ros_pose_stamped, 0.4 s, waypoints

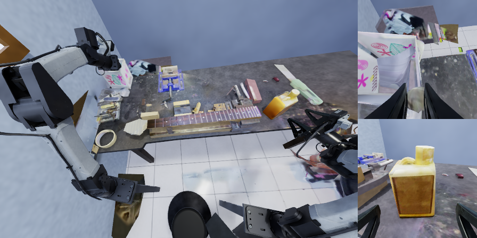R 401 -439 81, 81 58 -4, 58 -81 0, 97. L 564 458 168, 70 11 -70, 14 -99 -1, 23. Camera 46 -13 564, 49 16 -86, 18 -98 -8
right_pose: {position: {x: 0.4008, y: -0.4385, z: 0.0813}, orientation: {x: -0.687, y: -0.220, z: -0.659, w: 0.212}}
right_gripper: {position: 0.0974}
left_pose: {position: {x: 0.5640, y: 0.4582, z: 0.1677}, orientation: {x: -0.921, y: -0.063, z: -0.384, w: 0.031}}
left_gripper: {position: 0.0234}

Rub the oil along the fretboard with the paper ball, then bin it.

right_pose: {position: {x: 0.4011, y: -0.4386, z: 0.0811}, orientation: {x: -0.687, y: -0.221, z: -0.659, w: 0.212}}
right_gripper: {position: 0.0980}
left_pose: {position: {x: 0.5876, y: 0.5025, z: 0.1915}, orientation: {x: -0.898, y: -0.124, z: -0.418, w: 0.062}}
left_gripper: {position: 0.0171}
